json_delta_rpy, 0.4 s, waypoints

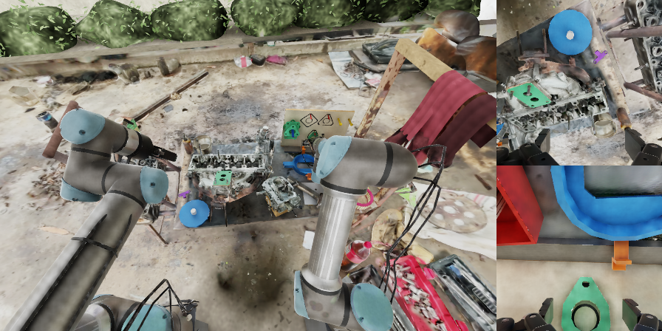R 773 -386 94, 78 -14 -61, 16 99 -3, 78. L 480 285 376, 48 -23 -85, 42 91 0, 82. Camera -43 26 924, 63 -4 -77, -8 -100 -2

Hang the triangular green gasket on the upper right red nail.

{"right": {"position": {"x": -16.7, "y": 1.7, "z": 1.7}, "rotation": {"roll": 0.0, "pitch": -0.1, "yaw": 0.0}, "grip": 1.00}, "left": {"position": {"x": 0.0, "y": -0.1, "z": 0.1}, "grip": 0.93}}
